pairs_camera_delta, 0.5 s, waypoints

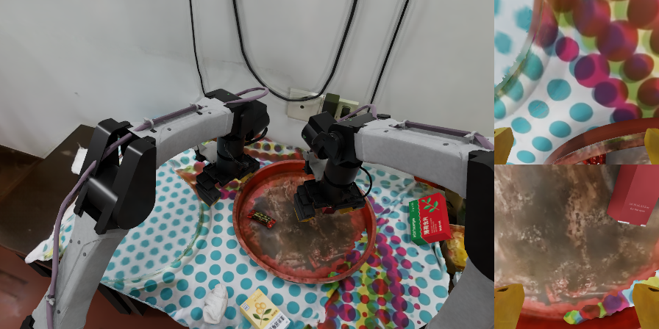R 168 104 699, -2 63 78, 97 -16 16, 77. L -47 58 771, -9 65 75, 70 -49 51, 92. Camera 674, 0 -66 -75

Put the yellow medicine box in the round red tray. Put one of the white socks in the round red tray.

R: position x=-33 y=+26 z=-39 rotation rx=+4.3 ry=-5.6 rz=-3.3 grip=+1 | L: position x=-59 y=-56 z=+3 rotation rx=+6.1 ry=+5.1 rz=+5.8 grip=-1
